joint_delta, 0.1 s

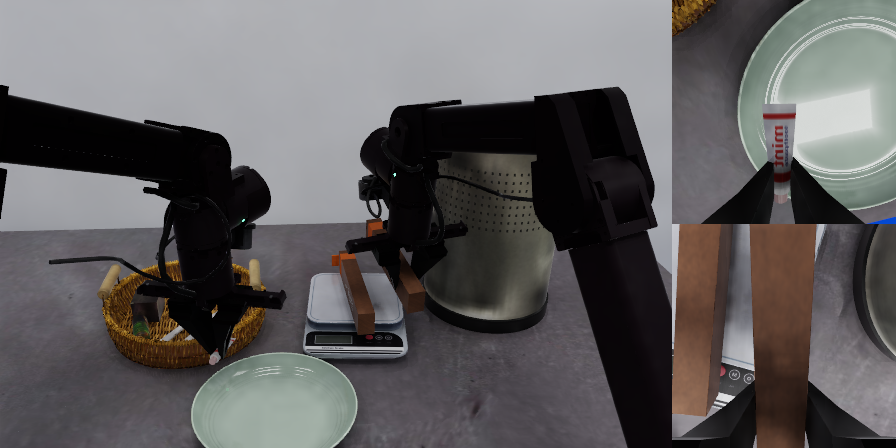R joints 26 123 109 -65 5 12, 424 -118 103, 19 1 -98, 23 -97 3, 23. L joints -33 100 79 -66 0 -18, 273 125 102, 1 -4 -100, -26 -97 3, 9. Camera -327 3 545, 91 -3 -42, -3 -100 0

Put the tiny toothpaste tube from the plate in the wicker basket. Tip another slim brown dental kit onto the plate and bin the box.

R505455432568520455495 L542527551475509552491
